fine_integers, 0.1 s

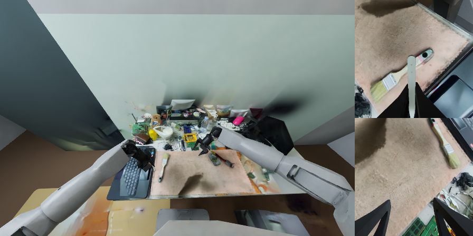R 485 -83 100, -36 60 -72, 57 75 34, 59. L 378 218 108, -23 -53 -81, -68 69 -26, 8. Base. Camera 157 59 801, 69 0 -72, 0 -100 0
48454,-8272,10045,-6480,-24072,-7029,5867,37825,21795,10804,9132,-24846,6125,791,0,0,0

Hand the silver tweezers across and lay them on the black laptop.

49410,-8699,9559,-5698,-25259,-6227,6388,37722,24239,10262,8482,-26213,5014,0,0,0,2
